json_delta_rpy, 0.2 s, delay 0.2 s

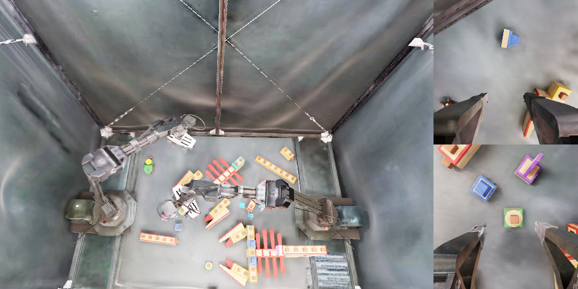R 6 152 80, -22 29 -93, 81 59 -1, 57. L 290 176 119, 0 -1 -100, -45 -89 1, 46. Camera -220 17 1235, 43 -1 -90, 2 -100 2

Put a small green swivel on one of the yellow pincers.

{"right": {"position": {"x": 0.1, "y": 0.8, "z": -7.1}}, "left": {"position": {"x": 0.1, "y": -0.2, "z": -3.3}, "grip": 0.69}}
